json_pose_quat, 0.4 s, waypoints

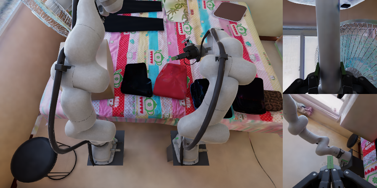R 471 -182 346, -38 92 9, 44 26 -86, 0. L 600 411 590, 1 92 -40, -100 -1 -4, 43. Camera -195 35 1133, 45 -1 -89, 0 -100 1
{"right": {"position": [0.471, -0.182, 0.346], "rotation": [0.736, -0.606, -0.298, -0.052], "gripper": 0.000}, "left": {"position": [0.600, 0.411, 0.590], "rotation": [0.398, -0.601, 0.582, 0.376], "gripper": 0.043}}

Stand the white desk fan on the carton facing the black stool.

{"right": {"position": [0.471, -0.182, 0.347], "rotation": [0.736, -0.606, -0.298, -0.051]}, "left": {"position": [0.544, 0.427, 0.575], "rotation": [0.363, -0.627, 0.550, 0.416], "gripper": 0.003}}
